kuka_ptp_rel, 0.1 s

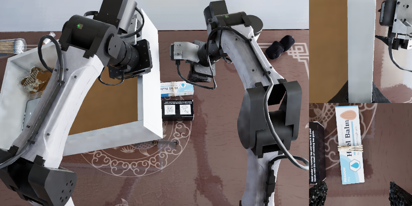R joints 6 125 110 -67 -22 -78, 446 -112 113, 9 39 -92, 99 -8 6, 67. L joints -24 106 116 -75 15 -30, 369 19 264, 25 -40 -88, -1 -91 41, 14. Camera -4 -1 860, 42 0 -91, -5 -100 -2

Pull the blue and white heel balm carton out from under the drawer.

R: PTP_REL {A1 0.18, A2 0.59, A3 0.65, A4 -0.21, A5 0.06, A6 -0.56}
R: GRIP(65.6)
L: PTP_REL {A1 0.10, A2 -0.33, A3 0.30, A4 -0.22, A5 0.23, A6 0.14}
L: GRIP(0.0)
